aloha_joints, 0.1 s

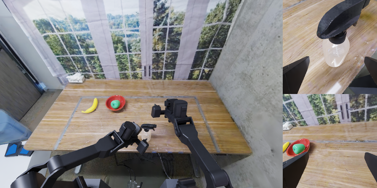R joints 8 70 49 -1 -10 9, 392 -166 245, 88 29 -36, 23 -95 -21, 86. L joints -49 79 45 -6 -3 -2, 263 -36 130, 54 -53 -65, -71 -71 -1, 86. Camera -64 -42 797, 71 0 -71, 0 -100 0
[-0.851, 1.384, 0.781, -0.106, -0.050, -0.038, 1.00, 0.138, 1.216, 0.853, -0.014, -0.169, 0.155, 1.00]

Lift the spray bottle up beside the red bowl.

[-0.853, 1.397, 0.786, -0.096, -0.049, -0.040, 1.00, 0.137, 1.219, 0.849, -0.014, -0.167, 0.151, 1.00]
